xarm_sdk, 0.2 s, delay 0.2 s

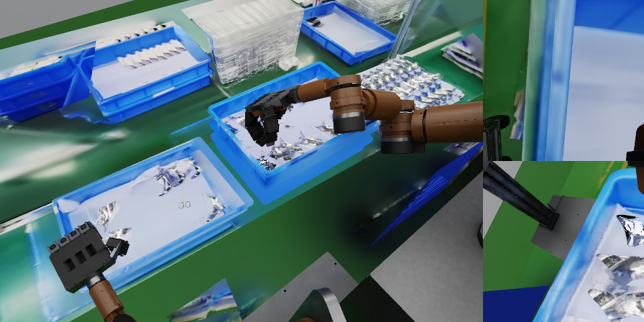R 475 -99 253, -57 24 -78, -73 28 62, 43, tips -94 -75 148, -99 -119 152, -74 -136 149, -37 -90 42, -19 -109 35. L 559 477 72, 21 -25 -94, 76 65 0, 34, tips -93 76 147, -104 123 145, -76 138 146, -37 91 42, -18 109 34. Camera -5 353 986, 50 -36 -79, -59 -81 0
right.set_servo_cartesian([474.8, -98.9, 252.8, 141.4, 0.9, -111.6])
right.set_gripper_position(243)
right.move_thumb(-93.9, -74.6, 148.2)
right.move_index(-98.6, -118.7, 151.9)
right.move_middle(-74.2, -135.5, 149.2)
right.move_ring(-37.3, -90.3, 42.4)
right.move_little(-18.9, -109.1, 34.7)
left.set_servo_cartesian([558.8, 476.8, 72.4, 179.8, 19.1, 130.4])
left.set_gripper_position(192)
left.move_thumb(-93.4, 75.6, 147.3)
left.move_index(-103.7, 123.0, 144.7)
left.move_middle(-76.4, 137.9, 145.8)
left.move_ring(-37.4, 90.8, 41.6)
left.move_little(-18.5, 109.1, 34.2)

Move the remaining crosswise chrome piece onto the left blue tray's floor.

right.set_servo_cartesian([474.8, -98.9, 252.7, 141.4, 0.9, -111.6])
right.set_gripper_position(237)
right.move_thumb(-93.8, -74.1, 148.6)
right.move_index(-98.1, -118.2, 151.8)
right.move_middle(-73.8, -135.1, 149.1)
right.move_ring(-37.5, -90.6, 42.4)
right.move_little(-19.3, -109.4, 34.0)
left.set_servo_cartesian([558.9, 477.0, 58.7, 179.6, 19.0, 130.2])
left.set_gripper_position(181)
left.move_thumb(-92.6, 75.6, 147.2)
left.move_index(-103.6, 122.6, 144.1)
left.move_middle(-76.0, 137.6, 146.4)
left.move_ring(-37.3, 90.8, 41.9)
left.move_little(-18.5, 109.2, 34.3)
